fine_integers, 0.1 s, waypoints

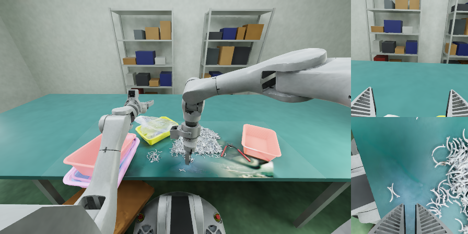R 236 -42 40, 0 0 -100, 96 -28 0, 17. L 517 232 260, 98 1 -22, 1 -100 0, 118. Base. Camera -238 26 586, 87 0 -50, 0 -100 0
23627,-4197,4050,-25162,-18793,-49,1665,51742,23214,25985,-24472,-102,-19655,11845,0,0,0

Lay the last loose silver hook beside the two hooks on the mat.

23604,-4936,3862,-25761,-17788,112,1817,51746,23215,25973,-24483,-101,-19640,11829,-4,-2,0
